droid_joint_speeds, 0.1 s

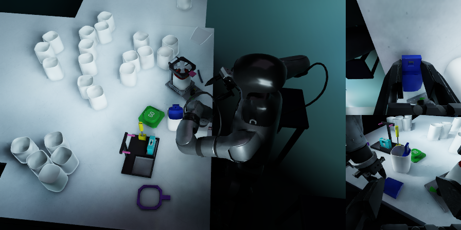R joints 49 -57 -15 -38 44 -6 26, 175 -167 137, 70 60 -37, 65 -76 -1, 79. L joints -75 17 -76 0 73 -75 -43, 176 -45 17, 6 -17 -98, 97 23 2, 28. Camera 58 608 1090, 20 -53 -83, -94 -35 0

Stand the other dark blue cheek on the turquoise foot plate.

[0.00, 0.00, 0.00, 0.00, 0.00, 0.00, 0.00, 0.00, -0.16, 0.19, 0.09, -0.17, -0.58, 0.03, -0.26, 0.79]
